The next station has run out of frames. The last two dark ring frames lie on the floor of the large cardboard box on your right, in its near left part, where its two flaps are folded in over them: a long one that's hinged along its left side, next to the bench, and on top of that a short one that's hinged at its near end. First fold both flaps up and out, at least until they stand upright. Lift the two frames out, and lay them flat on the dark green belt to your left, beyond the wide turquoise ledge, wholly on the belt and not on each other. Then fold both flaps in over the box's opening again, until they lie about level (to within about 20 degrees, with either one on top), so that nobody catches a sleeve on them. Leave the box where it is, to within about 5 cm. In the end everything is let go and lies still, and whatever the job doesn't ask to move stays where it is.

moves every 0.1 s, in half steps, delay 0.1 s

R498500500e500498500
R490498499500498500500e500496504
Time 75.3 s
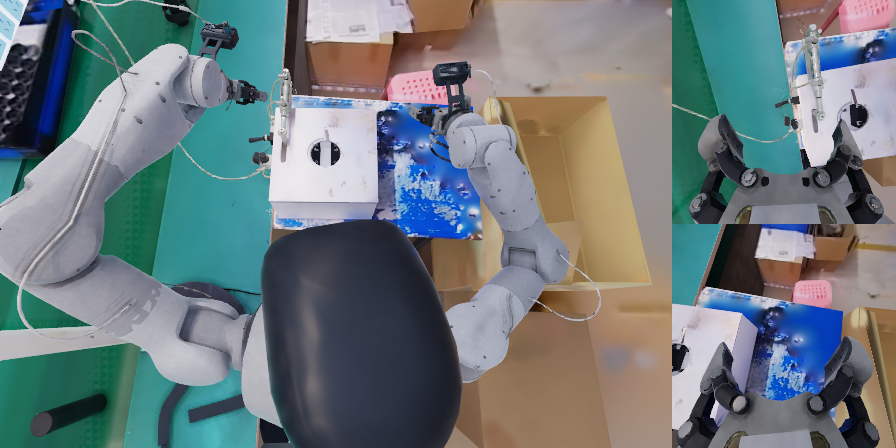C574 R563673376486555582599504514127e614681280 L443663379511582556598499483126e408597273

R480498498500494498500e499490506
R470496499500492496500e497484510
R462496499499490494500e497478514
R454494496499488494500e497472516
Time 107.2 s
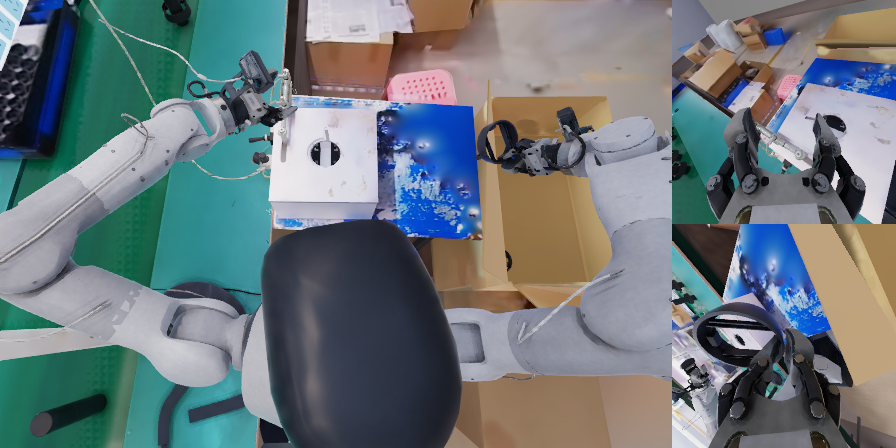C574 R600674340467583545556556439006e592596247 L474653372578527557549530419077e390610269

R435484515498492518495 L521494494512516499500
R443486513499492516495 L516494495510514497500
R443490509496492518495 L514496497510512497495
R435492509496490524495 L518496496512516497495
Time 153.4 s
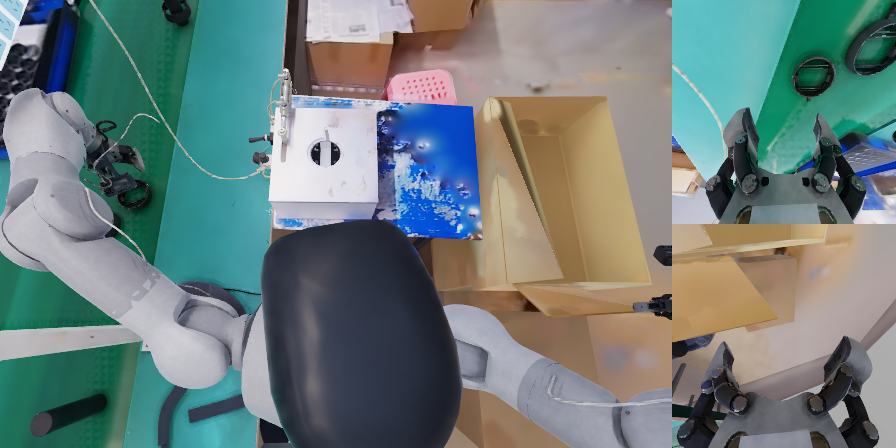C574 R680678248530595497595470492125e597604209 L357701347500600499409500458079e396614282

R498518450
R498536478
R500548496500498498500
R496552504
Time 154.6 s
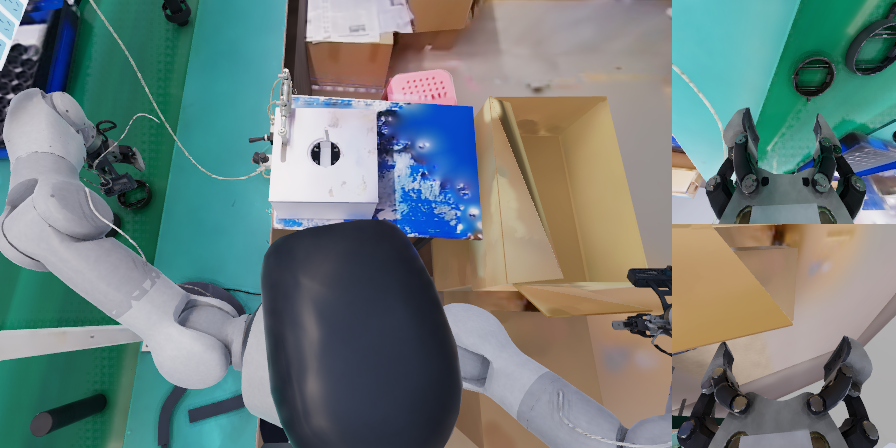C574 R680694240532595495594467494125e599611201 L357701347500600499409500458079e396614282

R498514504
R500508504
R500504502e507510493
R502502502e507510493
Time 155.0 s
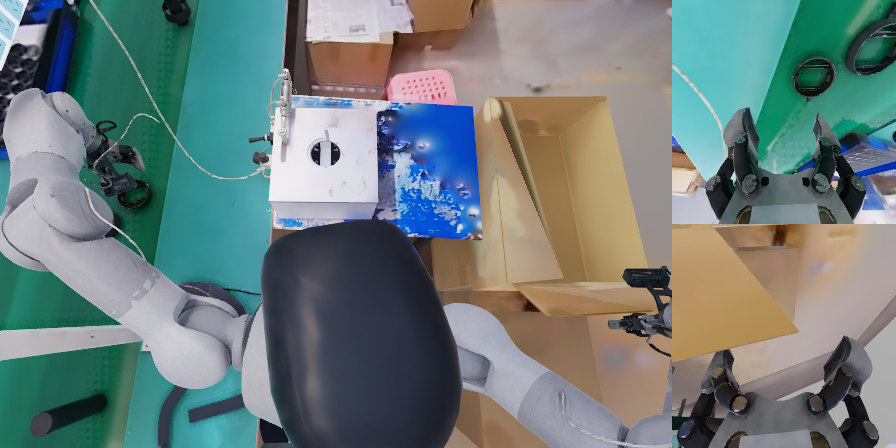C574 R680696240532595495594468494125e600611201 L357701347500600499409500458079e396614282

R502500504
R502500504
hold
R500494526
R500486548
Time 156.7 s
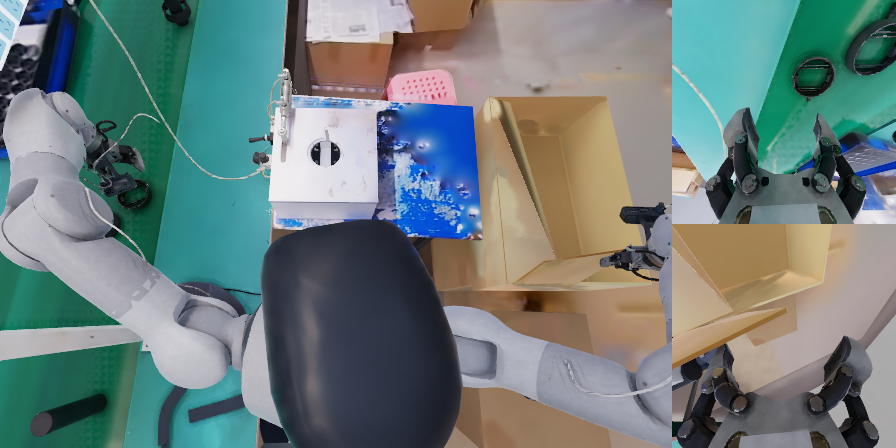C574 R679692276536593497591464482125e611611222 L357701347500600499409500458079e396614282

R498526552502506498500
R497534556504508496500
R494534548502506498500
R496540544502506498500
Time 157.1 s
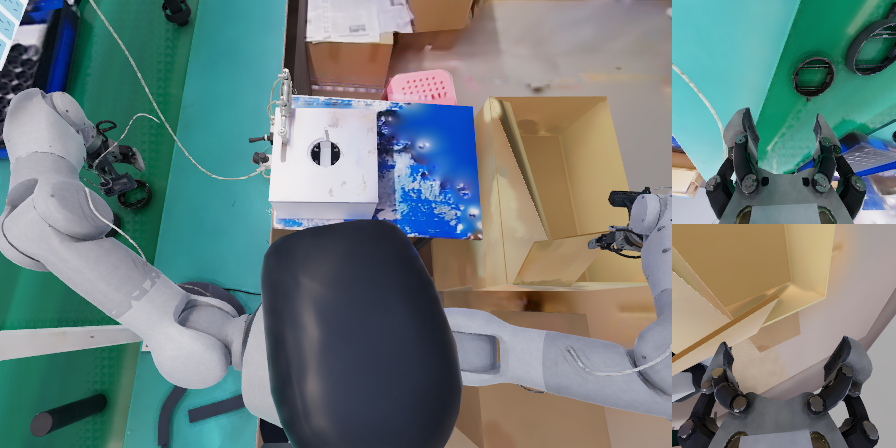C574 R679697287538592497590462477125e615614230 L357701347500600499409500458079e396614282

R498548546502508498500
R495546538502506498500
R496542528502504498500
R498542522502504498500
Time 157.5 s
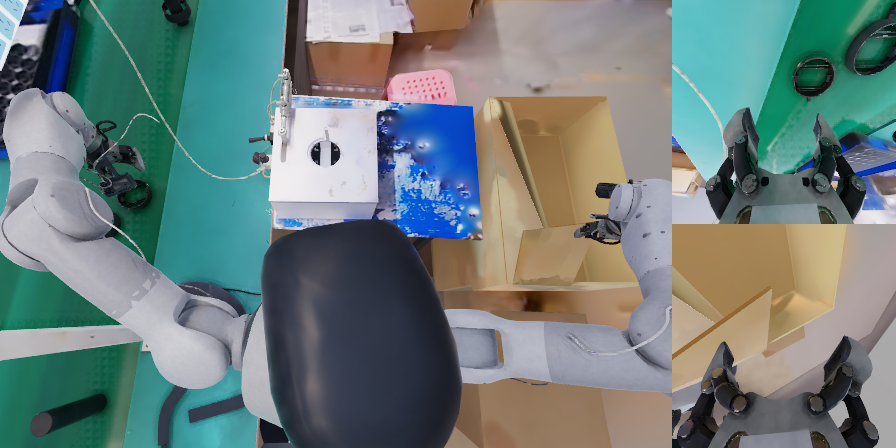C574 R679706295540592497588461471125e619618237 L357701347500600499409500458079e396614282

R498540518502504498500e508512527
R499528512e502506520
R499520506500502500500
R499518508
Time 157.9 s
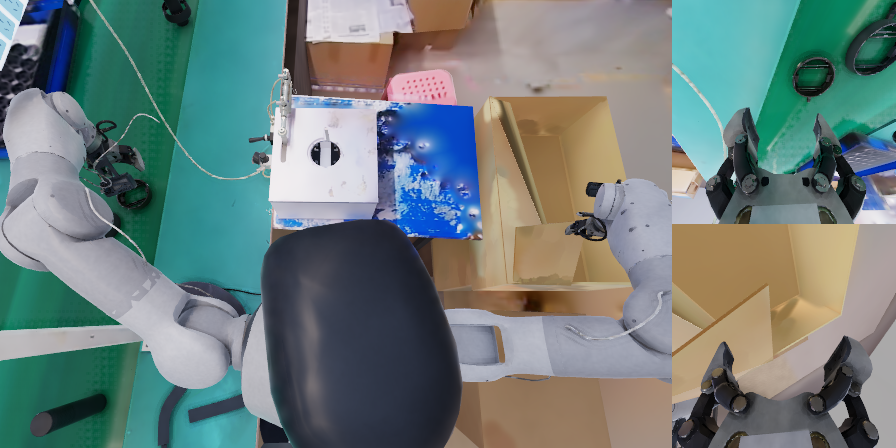C574 R678713299541591497586460469125e621621242 L357701347500600499409500458079e396614282

R498518506500504500500
R498516504
R498516504
R498514504502502500500
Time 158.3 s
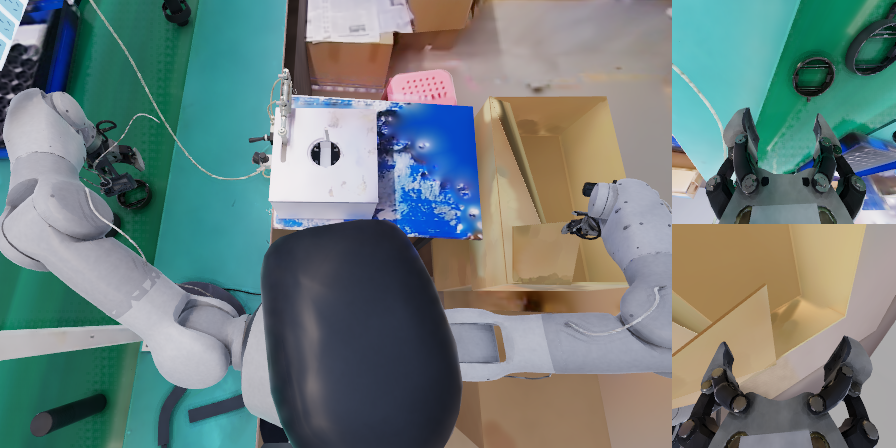C574 R678717300541591496586460467125e622623243 L357701347500600499409500458079e396614282

R499514506
R498510504
R500504502
R500500500
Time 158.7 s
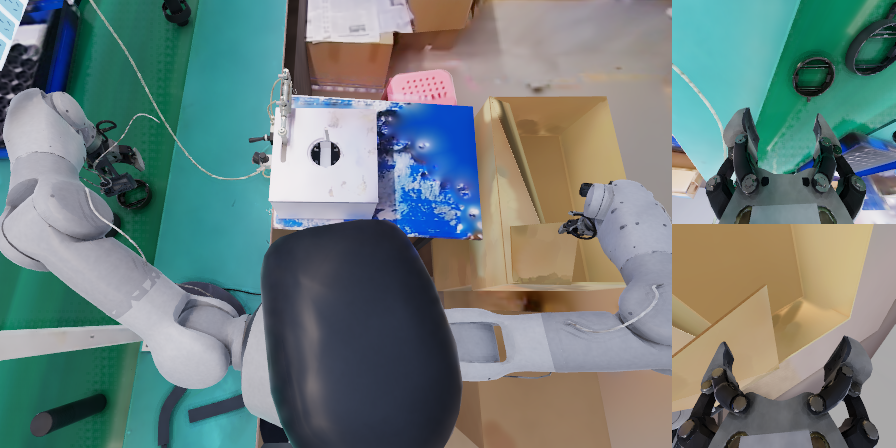C574 R678719300541591497585460466125e622623244 L357701347500600499409500458079e396614282

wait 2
R498456500502500500500
R496412502504502500500
R491398511518506500500
R481412514528508500500
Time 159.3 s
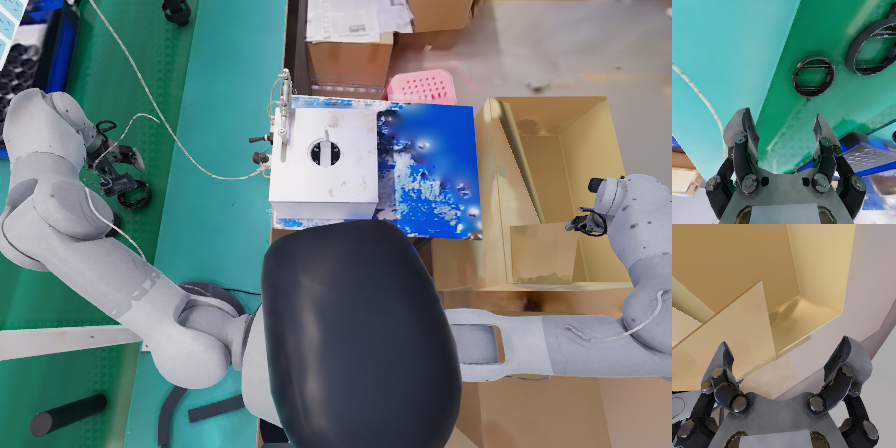C574 R677708301540591499585462464125e620620240 L357701347500600499409500458079e396614282

R473420514534510503500
R471420516536510503500
R471420516536510503500e473478436
R471420516536510503500e471482437
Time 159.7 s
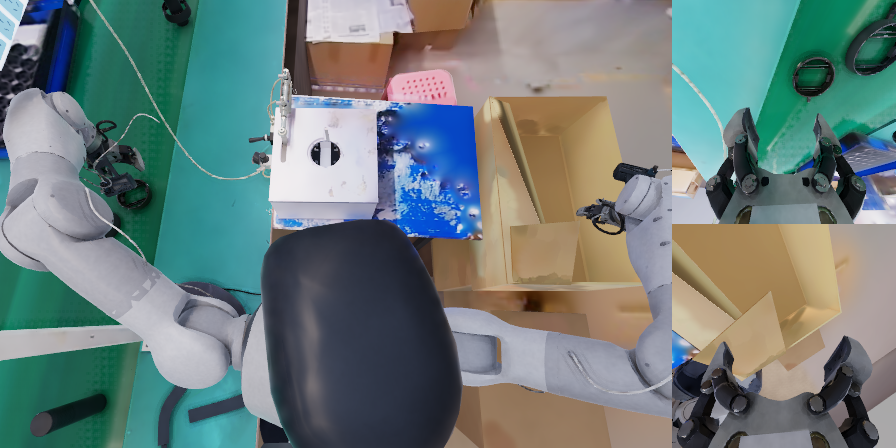C574 R671692305539590518583474450125e616615228 L357701347500600499409500458079e396614282

R473420514536510501500
R471422514536510503500
R481454506520506502500
R494484501506502501500
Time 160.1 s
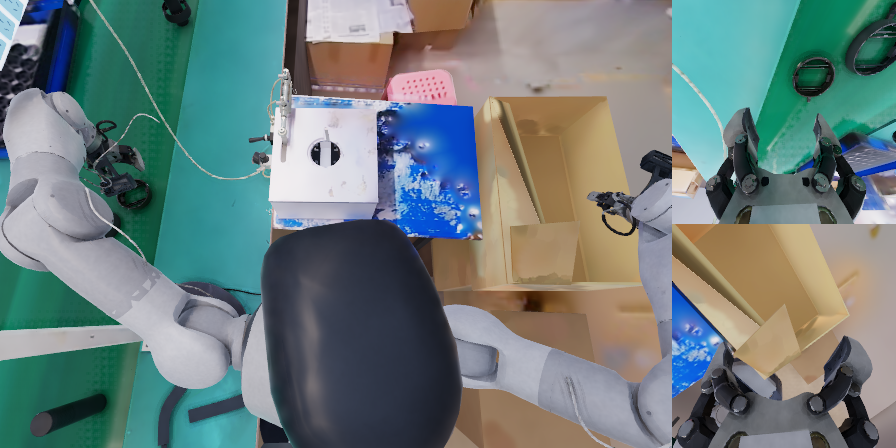C574 R666678308540584536579489440125e612613217 L357701347500600499409500458079e396614282

hold
hold
hold
hold
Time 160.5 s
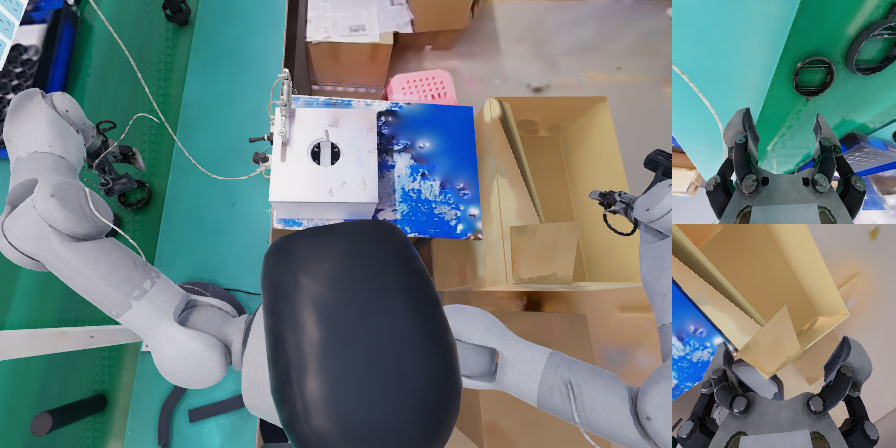C574 R666677308540584537579489440125e611613216 L357701347500600499409500458079e396614282

hold
hold
hold
hold
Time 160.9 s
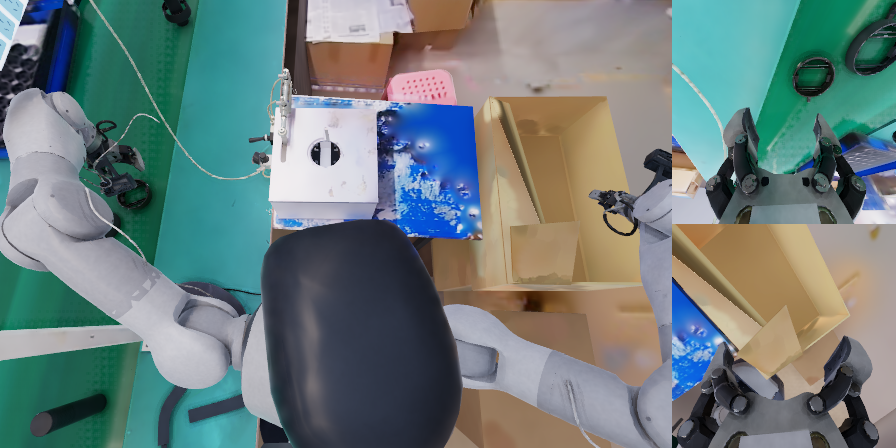C574 R665677308540584537579490439125e611613216 L357701347500600499409500458079e396614282

hold
hold
hold
hold
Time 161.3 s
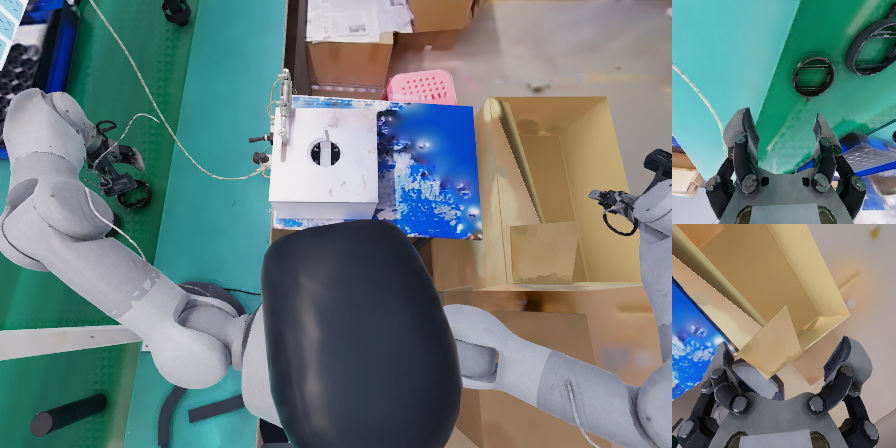C574 R665677308540584537579490439125e611613216 L357701347500600499409500458079e396614282

hold
hold
hold
hold
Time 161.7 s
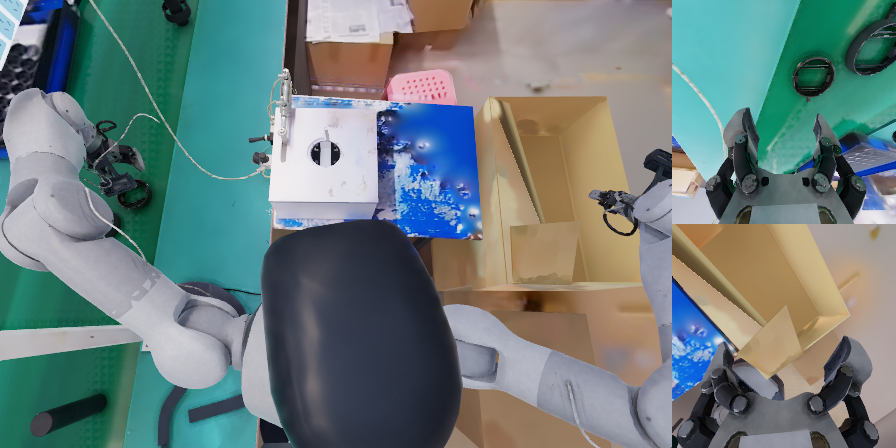C574 R665677308540584537579490439125e611613216 L357701347500600499409500458079e396614282

done
